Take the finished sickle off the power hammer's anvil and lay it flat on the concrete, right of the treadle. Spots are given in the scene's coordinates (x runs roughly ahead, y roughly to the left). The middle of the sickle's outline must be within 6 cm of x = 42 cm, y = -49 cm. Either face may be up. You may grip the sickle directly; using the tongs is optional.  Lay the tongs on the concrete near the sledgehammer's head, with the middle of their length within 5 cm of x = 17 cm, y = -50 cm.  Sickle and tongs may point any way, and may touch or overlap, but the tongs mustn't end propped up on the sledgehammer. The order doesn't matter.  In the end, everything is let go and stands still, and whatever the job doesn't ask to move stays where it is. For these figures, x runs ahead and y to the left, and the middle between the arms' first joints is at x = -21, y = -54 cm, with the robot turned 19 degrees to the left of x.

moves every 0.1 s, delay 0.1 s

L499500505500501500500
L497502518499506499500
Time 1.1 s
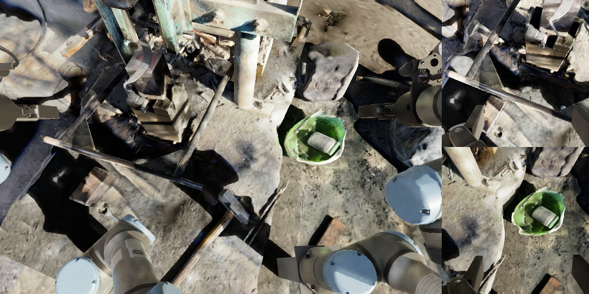C566 R603640337500589546600499502087 L391637332499588548600498505087

L495505537499512499500
L495512557498517499500
L499521574498521498500
L506533588497524498500
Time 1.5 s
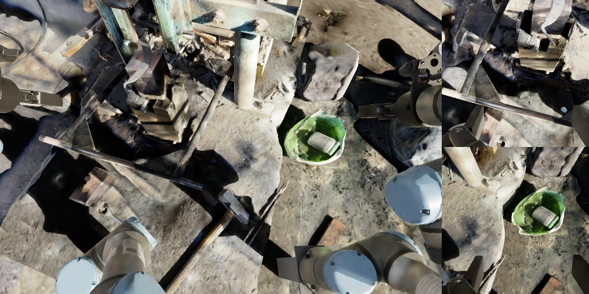C566 R603640337500589546600499502087 L390641350509589545599496486087

L516545596497527498500
L527557598497527498500
L536566593497526497500
L543569583498524497500
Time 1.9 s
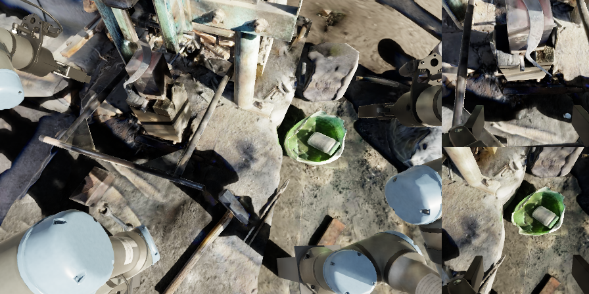C566 R603640337500589546600499502087 L399660384526590536589492454087

L544566568498520498500
L539555550499516499500
L526537531499510499500
L512516514500505500500
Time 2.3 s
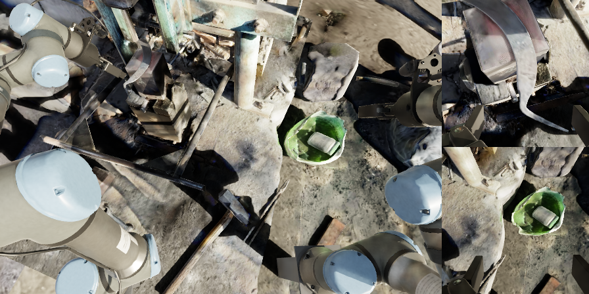C566 R603640337500589546600499502087 L414681404535590527577489437087

L503504504
hold
hold
hold
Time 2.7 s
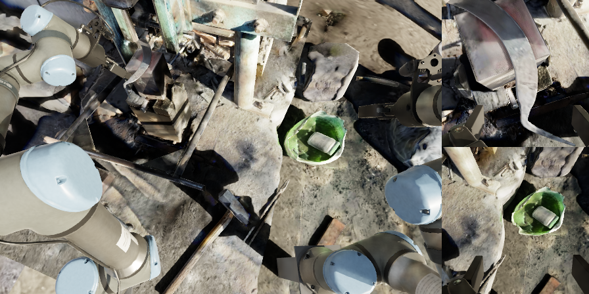C566 R603640337500589546600499502087 L415682405535590527576490436087

hold
L507513505
L519538513500499500500
L524550515500498500500
L516534509
L505511503
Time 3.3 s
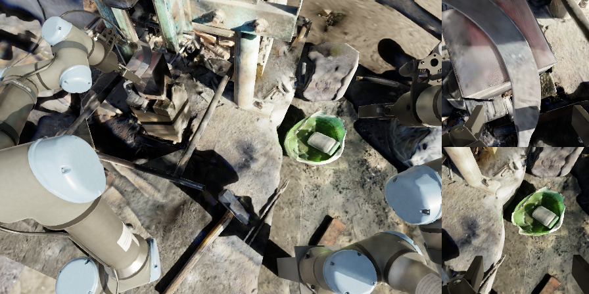C566 R603640337500589546600499502087 L421695409534590528577490437087

hold
hold
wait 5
L500500500500500500460
L500500500500500500460
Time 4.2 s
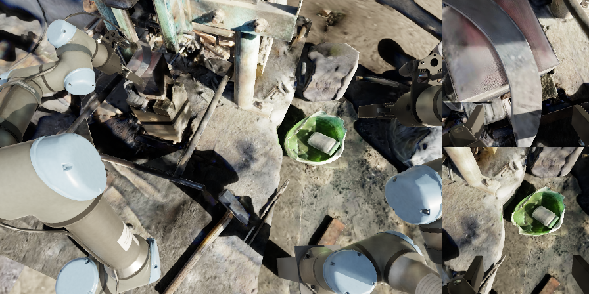C566 R603640337500589546600499502087 L421695409534590528577490437087

L500500500500500500460
L500500500500500500460
L500500500500500500460
L500500500500500500460
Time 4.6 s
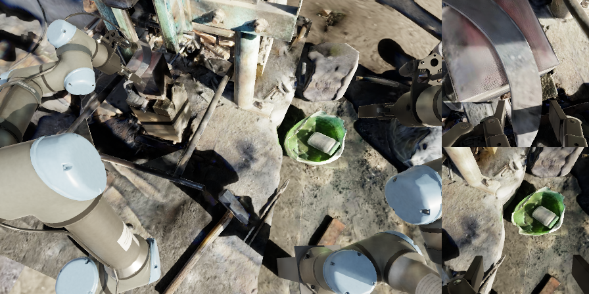C566 R603640337500589546600499502087 L421695409534590528577490437039

L500500500500500500461
L500500500500500500475
L500500500500500500475
L500500500500500500475
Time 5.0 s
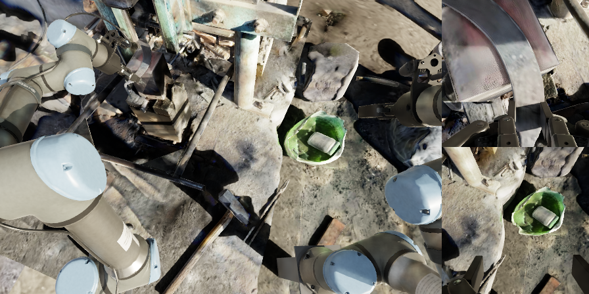C566 R603640337500589546600499502087 L421695409534590528577490437026

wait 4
L504494490499504499490
L509487481499509499490
L511478471499511499490
L511475468501511500490
L506470460501507500490
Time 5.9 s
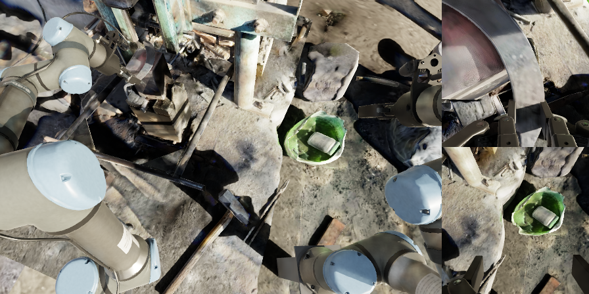C566 R603640337500589546600499502087 L425689400538590522569488429026

L502467455501504500490
L498463452500499500490
L499463452500497500490
L501462453500491500490
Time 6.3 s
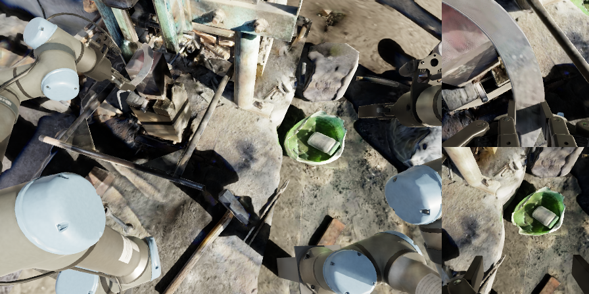C566 R603640337500589546600499502087 L425677384539590521568488427026

L502462454500486500490
L504464458500481501490
L504466460501480501490
L505467462501480501490
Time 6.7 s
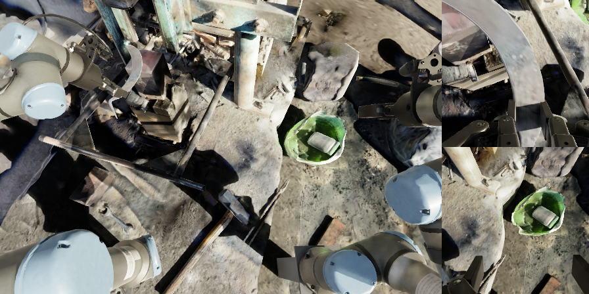C566 R603640337500589546600499502087 L425664368533590529582489443026

L504467462501480500490
L504467463500480500490
L504468462500479500490
L503479476500487500490
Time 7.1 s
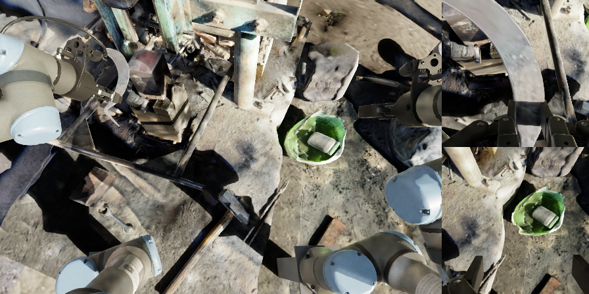C566 R603640337500589546600499502087 L426652354524590537593489466026

L502492490500495500490
hold
hold
hold
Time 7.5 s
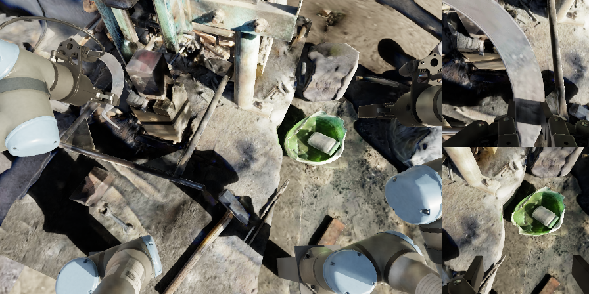C566 R603640337500589546600499502087 L427650352522590538595489470026

hold
L502500501
L508504506499499500490
L517510514497499501490
L528517522495498502490
L539523527495497503490
L552530531495496503490
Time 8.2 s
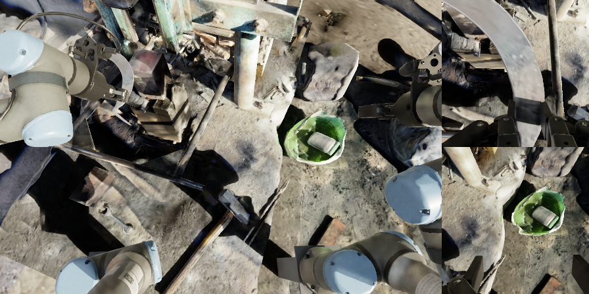C566 R603640337500589546600499502087 L436655358519592534596490473026

L565536532495496503490
L578541531496496504490
L590545526497495505490
L600549519499494505490
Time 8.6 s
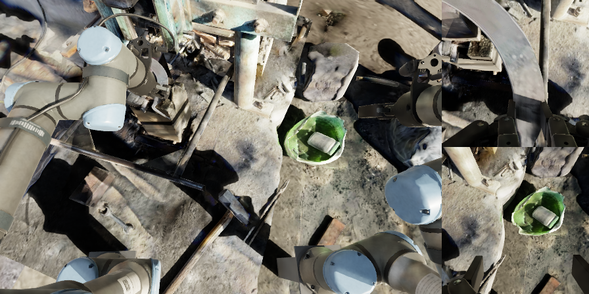C566 R603640337500589546600499502087 L464670368513595530597494478026

L608553509501494505490
L612555498503494504490
L613555486504495503490
L608553477505495502490
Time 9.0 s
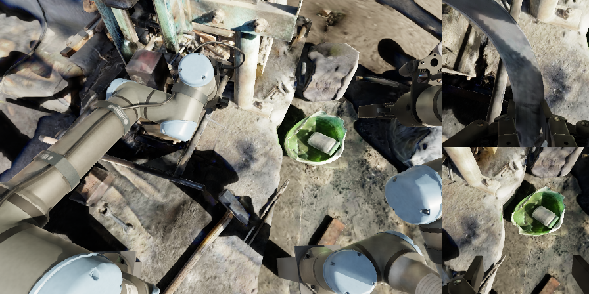C566 R603640337500589546600499502087 L504689368506594533599499486026

L599550469506496501490
L585545466506496500490
L570538466505497499490
L551528473504498499490
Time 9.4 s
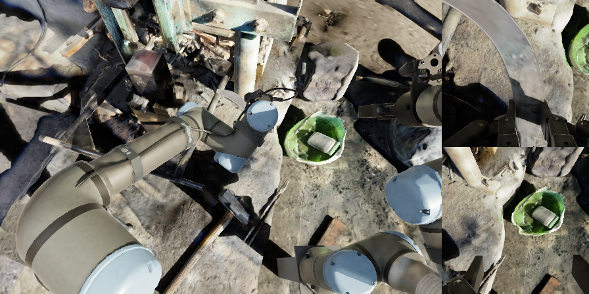C566 R603640337500589546600499502087 L537706355504592540600500490026

L531518482
L513508493
L503503498
hold
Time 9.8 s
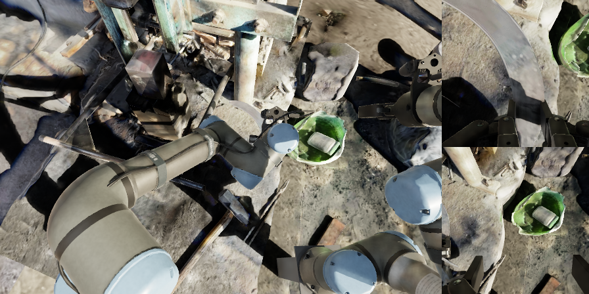C566 R603640337500589546600499502087 L544710350504591542600500491026

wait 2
L501506504500499500490
L505520514500497500490
L509541528500495500490
L511562540500493500490
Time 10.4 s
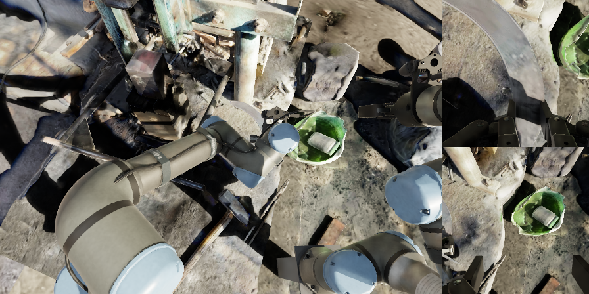C566 R603640337500589546600499502087 L546717355503591542600500494026

L511582546500491500490
L508596548500490500490
L503607546500490500490
L497609541500490500490
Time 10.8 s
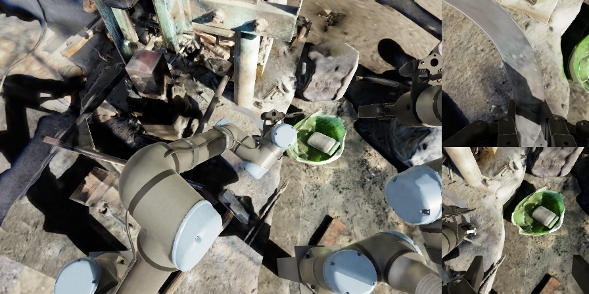C566 R603640337500589546600499502087 L550750371498591542600500506026

L492607533500491501490
L489595524500492501490
L489576516500494500490
L492548508500496500490
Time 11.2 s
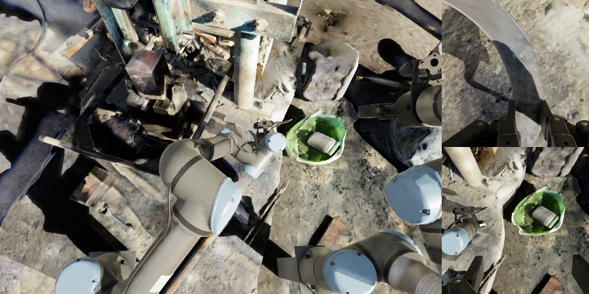C566 R603640337500589546600499502087 L547785381493591542599500516026

L496521504
L499505501
hold
hold
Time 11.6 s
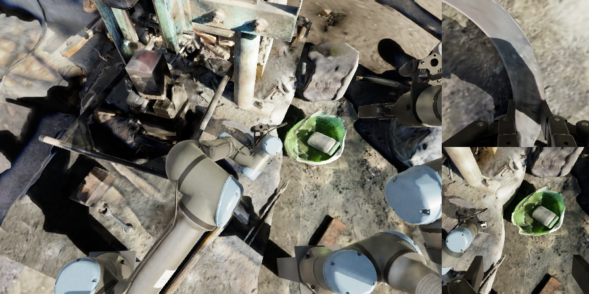C566 R603640337500589546600499502087 L546791382492591542598500517026

hold
L499501500
L499502500
L500502500
L500503500
L500502501
L500502500
L500502501
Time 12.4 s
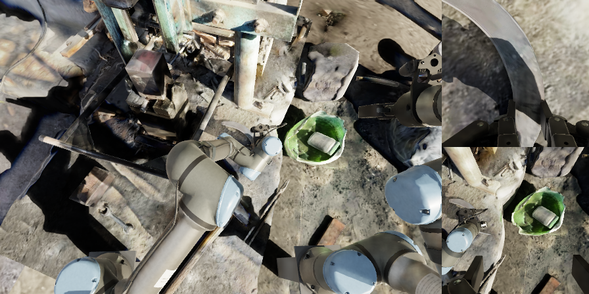C566 R603640337500589546600499502087 L546791382492591542598501517026

hold
L500502500
L500501500
L500502500
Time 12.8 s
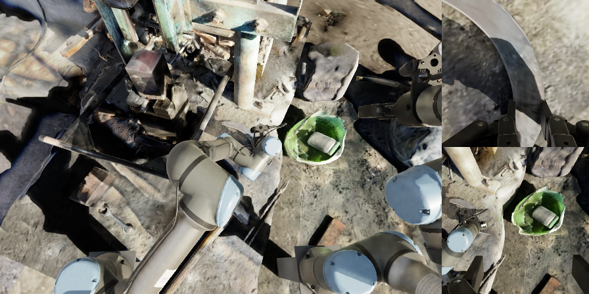C566 R603640337500589546600499502087 L546792382492591542598501517025

L500502500
L500502501
L500502501
L500502500
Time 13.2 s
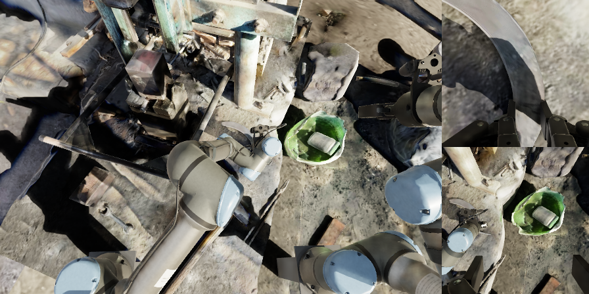C566 R603640337500589546600499502087 L546793382492591542598501517025

L500502500
hold
L500502500
L500502501
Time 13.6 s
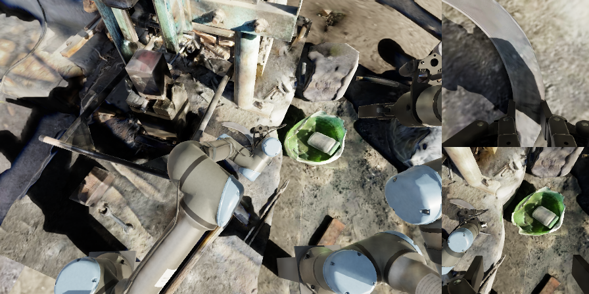C566 R603640337500589546600499502087 L546793382492591542598501517025

L500502500
L500500500
L500500500
hold
hold
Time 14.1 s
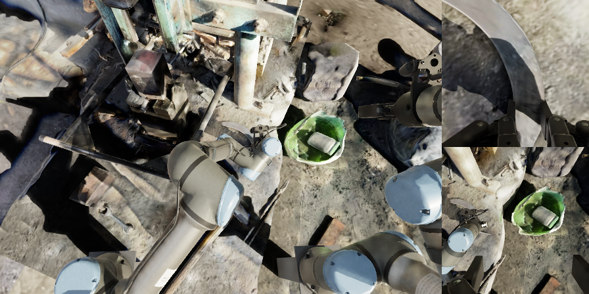C566 R603640337500589546600499502087 L546793383492590542598500517025

hold
hold
L500500500500500500524
L500500500500500500524
L500500500500500500524
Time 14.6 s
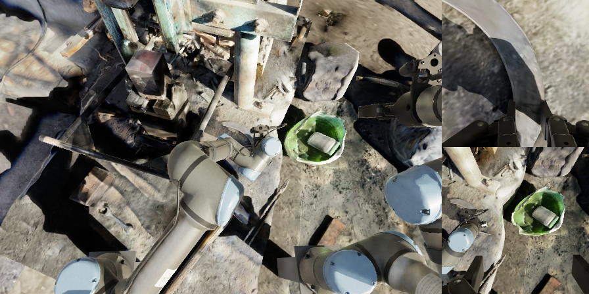C566 R603640337500589546600499502087 L546793383492590542598500517031

L500500500500500500518
L500500500500500500506
hold
hold
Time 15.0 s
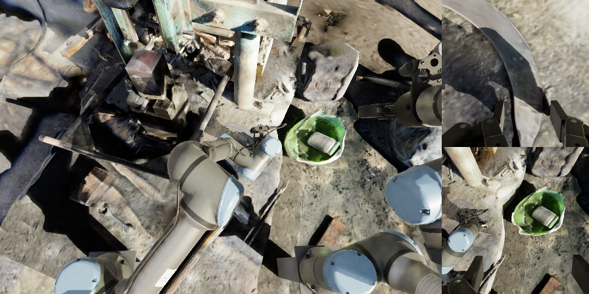C566 R603640337500589546600499502087 L546793383492590542598500517049

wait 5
L500484498
L501467496
L505454484
L509453474
L511455464501500500492
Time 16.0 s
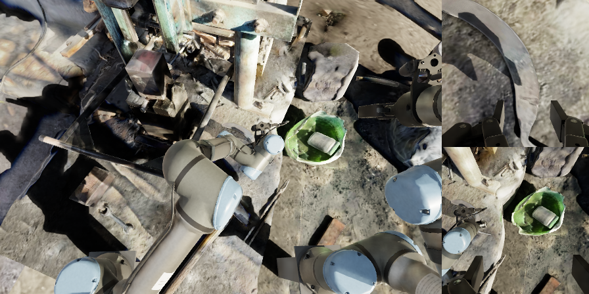C566 R603640337500589546600499502087 L547781377492591542598501517049

L512455463501500500492
L509471475500500500492
L504486490
L501498500
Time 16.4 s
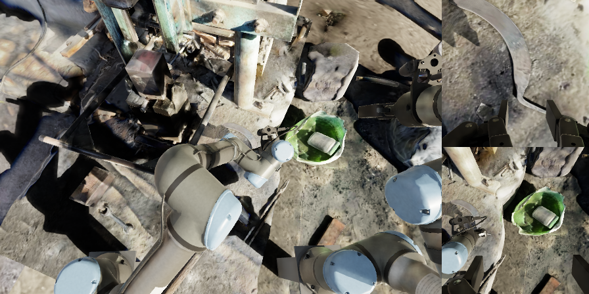C566 R603640337500589546600499502087 L550770368492591542598501517041

L500498501
L501498501
L500498501
L500498500
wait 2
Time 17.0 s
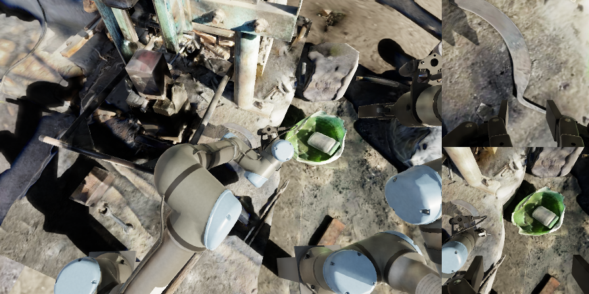C566 R603640337500589546600499502087 L550770368492591542598501518041

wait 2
L504502495498503500500
L511507481492510503500
L521514460484520506500
L529517439477528509500
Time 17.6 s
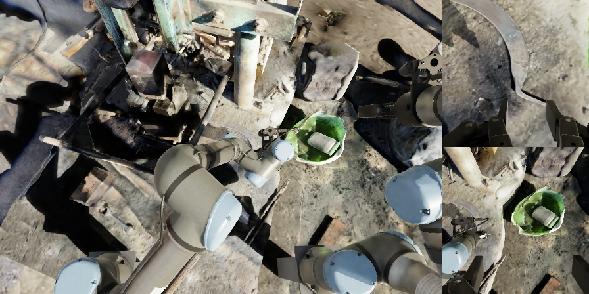C566 R603640337500589546600499502087 L553772362493594534600506506041

L532515425473534508500
L530511416470536507500
L525505415470535505500
L520499421473530503500
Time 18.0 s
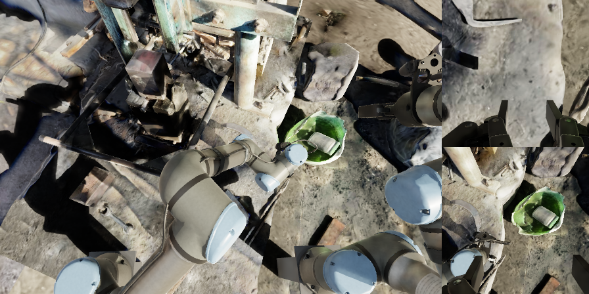C566 R603640337500589546600499502087 L563777332491600502591509460041

L514496435478524501500
L509496458486515500500
L504498482494507500500
L501499496
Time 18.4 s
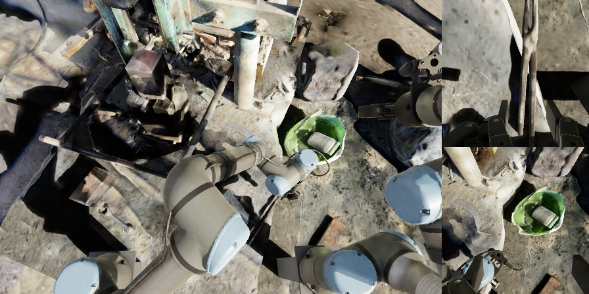C566 R603640337500589546600499502087 L566776314487598484580500439041

hold
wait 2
L497517495
L491548485
L488561479
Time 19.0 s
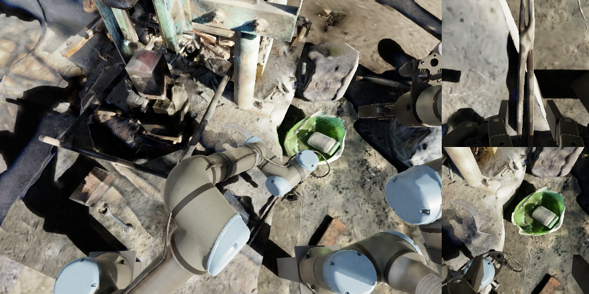C566 R603640337500589546600499502087 L565781313488598484579500439041

L491542485
L496514494
L499503499
L499503499
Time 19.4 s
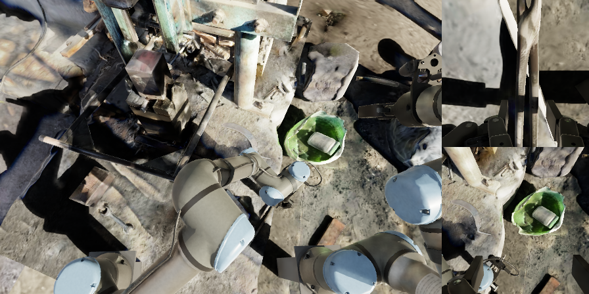C566 R603640337500589546600499502087 L563791309488598484579500439041

L499503499
L499503499
L499502499
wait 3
L499501499500500500494
L499502499500500500494
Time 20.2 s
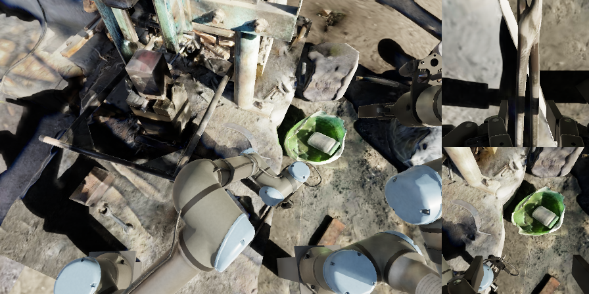C566 R603640337500589546600499502087 L563792309487598484579500439041

L500502500500500500494
L500502500
L501502500
hold
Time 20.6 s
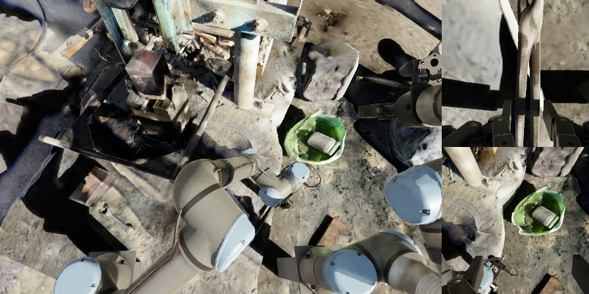C566 R603640337500589546600499502087 L563792309487598484579500439035

L500502500
hold
L500502500
L500502500
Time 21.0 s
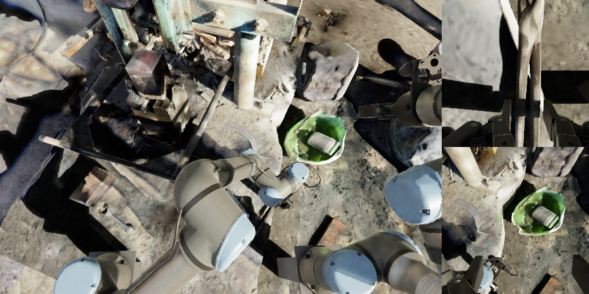C566 R603640337500589546600499502087 L563793309487598484579500439035

L500502500
L500502500
hold
L500502500
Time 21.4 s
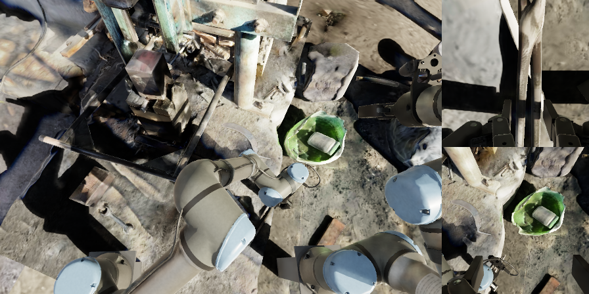C566 R603640337500589546600499502087 L563794309487598484579500439035

hold
L500502499
L500502499
L500502499
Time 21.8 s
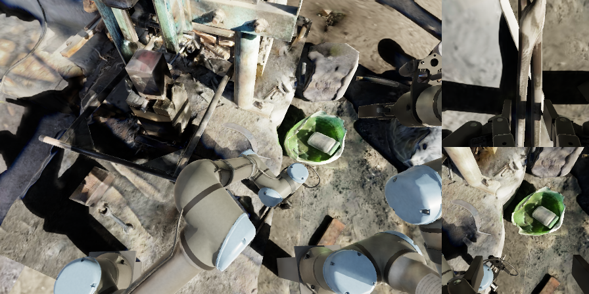C566 R603640337500589546600499502087 L562794309487598484579500439035

L500502500
L500502500
L500500500
hold
L500499500
hold
L500498500
L500497500
L500497500
L500497500
L500497500500500500465
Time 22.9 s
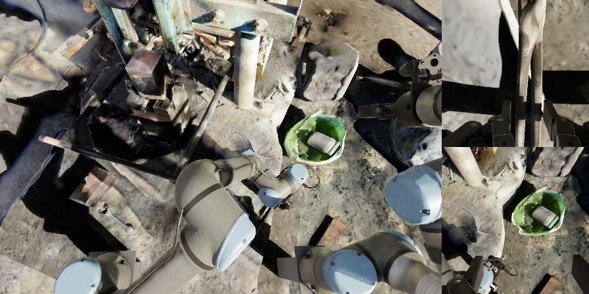C566 R603640337500589546600499502087 L562795308487598483579500439035

L501497501500500500465
L501498501500500500465
L501498501501500499474
L500499500500500500474
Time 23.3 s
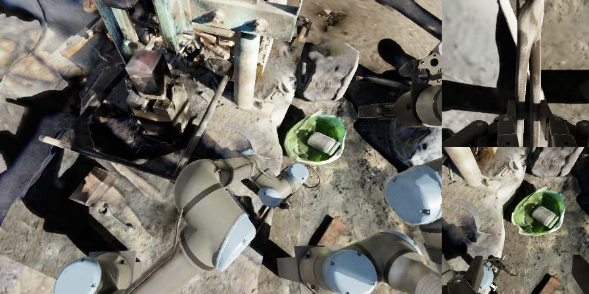C566 R603640337500589546600499502087 L562794308487598483579500439026

L501499501500500500474
hold
L499502499
L499502499
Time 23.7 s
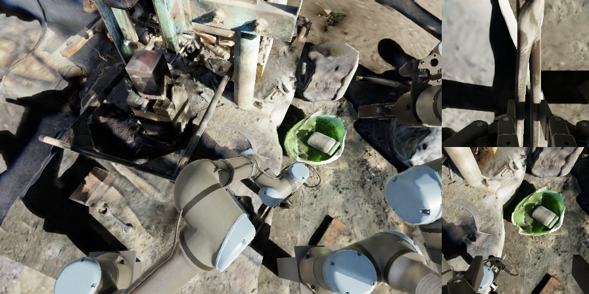C566 R603640337500589546600499502087 L563793309487598484579500439026

L499502499
hold
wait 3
L498485501
L496469503500502500490
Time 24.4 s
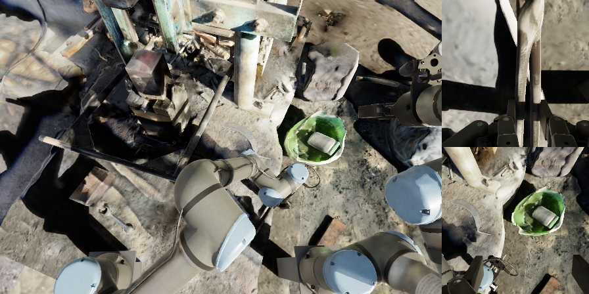C566 R603640337500589546600499502087 L562793308487598483579500439026

L484455513500508500490
L473453523501514499490
L463453529501517499490
L461453530501518499490
